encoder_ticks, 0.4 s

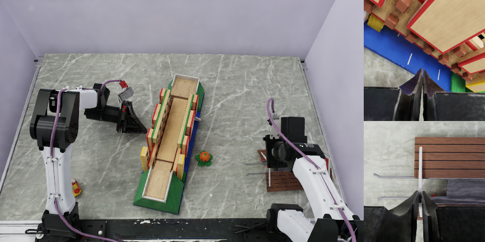R joints -4 57 32 -39 -3 -6, 211 -312 75, 48 2 -88, 5 -100 0, 4. L joints -8 128 77 -44 81 56, 340 102 60, -11 -98 -15, -80 0 60, 0. Camera -189 9 974, 52 -4 -85, -2 -100 3
2007,2697,2417,1609,2017,1983,4,1957,3502,2921,1545,2972,2681,0

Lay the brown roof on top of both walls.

2002,2687,2482,1547,2009,1976,0,1957,3502,2921,1545,2972,2681,0
